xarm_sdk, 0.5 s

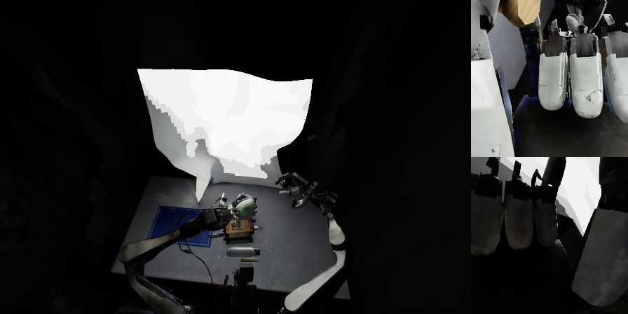R 529 -229 269, -21 91 35, -98 -22 1, 40, tips 43 105 70, 46 39 77, 26 76 6, 41 75 -7, 54 72 -21. L 434 -14 300, 30 4 -95, 13 -99 0, 18, tips 43 -93 68, 44 -48 68, 25 -71 7, 30 -78 -18, 50 -69 -22. Camera -42 23 1209, 64 -3 -77, -3 -100 1
right.set_servo_cartesian([529.0, -228.6, 269.0, 1.1, 69.5, 103.8])
right.set_gripper_position(356)
right.move_thumb(42.8, 105.0, 70.5)
right.move_index(46.4, 39.1, 76.9)
right.move_middle(26.0, 75.7, 6.5)
right.move_ring(40.7, 74.6, -7.5)
right.move_little(54.3, 72.2, -21.3)
left.set_servo_cartesian([433.7, -13.6, 299.8, -179.8, -17.4, 7.4])
left.set_gripper_position(159)
left.move_thumb(43.5, -93.0, 68.0)
left.move_index(44.5, -48.1, 68.3)
left.move_middle(25.4, -71.1, 6.7)
left.move_ring(29.9, -77.7, -17.6)
left.move_little(50.4, -68.9, -21.7)

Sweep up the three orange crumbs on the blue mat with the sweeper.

right.set_gripper_position(399)
right.move_thumb(42.8, 104.7, 70.5)
right.move_index(46.4, 39.7, 76.7)
left.set_servo_cartesian([433.0, -18.0, 295.2, -179.1, -17.6, 7.1])
left.set_gripper_position(0)
left.move_thumb(43.1, -93.1, 68.3)
left.move_index(44.5, -48.0, 68.3)
left.move_ring(30.0, -77.8, -17.6)
